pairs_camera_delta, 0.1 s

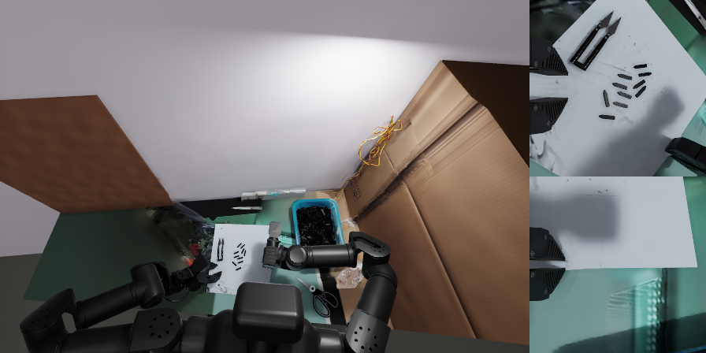R 30 379 1165, -2 45 89, 98 17 -6, 9. L -207 401 1134, 38 13 91, 59 73 -35, 27. Camera 1225, 2 -46 -89

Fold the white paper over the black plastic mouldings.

R: position x=-1 y=+0 z=+0 rotation rx=-0.2 ry=-0.1 rz=+0.3 grip=-9 | L: position x=+0 y=+0 z=+0 rotation rx=+0.1 ry=+0.0 rz=+0.0 grip=+1
